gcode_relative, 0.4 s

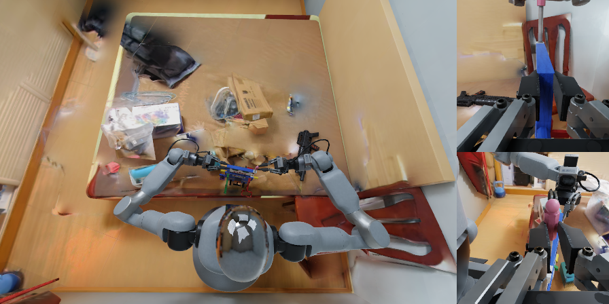R 313 -97 515, -13 96 -25, 99 14 4, 14. L 332 53 427, -12 -99 0, -99 12 -2, 16. Camera 68 44 1454, 32 2 -95, 8 -100 1

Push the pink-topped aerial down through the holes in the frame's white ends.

T1 G91 G1 X0.6 Y-0.7 Z-29.7 A0.0 B0.0 C0.0 S0.0
T2 G91 G1 X0.0 Y0.0 Z0.0 A0.0 B0.0 C0.0 S0.0
